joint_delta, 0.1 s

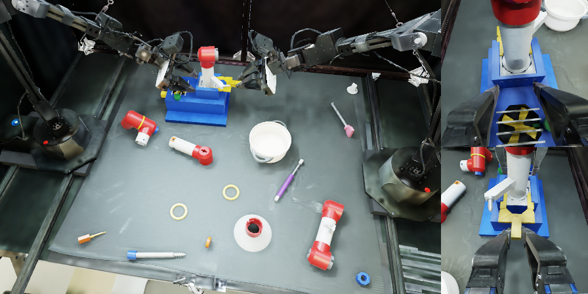R joints -42 17 25 96 38 -124, 227 -6 110, -6 87 -50, 100 8 2, 13. L joints 53 4 46 89 -39 -52, 227 134 90, 3 -81 -58, -100 -3 -1, 48. Camera -426 -59 777, 53 9 -84, 15 -99 -2

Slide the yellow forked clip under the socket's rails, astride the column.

R500500500500499500487 L485505491492501493499
